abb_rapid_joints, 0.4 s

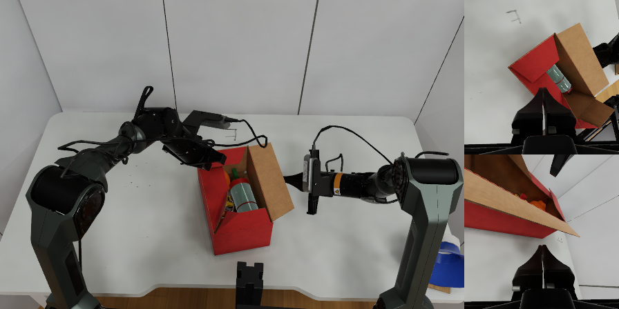R joints -1 117 -48 -78 -58 -21, 377 -124 95, 38 83 -41, 75 -1 67, 0. L joints -22 104 -77 -19 50 8, 363 83 173, 20 -37 -91, -42 -87 26, 0. Camera -235 9 980, 62 1 -79, 2 -100 0
T_ROB_R: MoveAbsJ [-1.4,117.4,-48.0,-78.5,-57.5,-21.3], vmax, fine, tool0;
T_ROB_R: g_MoveTo 0.0;
T_ROB_L: MoveAbsJ [-22.4,104.5,-77.3,-18.5,49.6,8.0], vmax, fine, tool0;
T_ROB_L: g_MoveTo 0.0;

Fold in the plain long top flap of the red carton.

T_ROB_R: MoveAbsJ [0.3,119.4,-51.5,-79.9,-57.7,-13.5], vmax, fine, tool0;
T_ROB_L: MoveAbsJ [-22.2,102.9,-78.0,-18.6,50.1,7.6], vmax, fine, tool0;
